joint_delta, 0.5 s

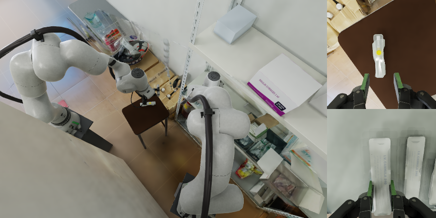R joints 31 40 -12 -110 8 155 37, 613 -280 774, 12 -3 -99, -35 -94 -1, 30. L joints -34 26 -10 -130 9 157 8, 383 95 798, 1 -3 -100, -83 -55 1, 48. Camera -24 -264 1938, 33 17 -93, 46 -89 0

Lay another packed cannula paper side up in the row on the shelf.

R504502492499484502521470 L504503501498510487496500
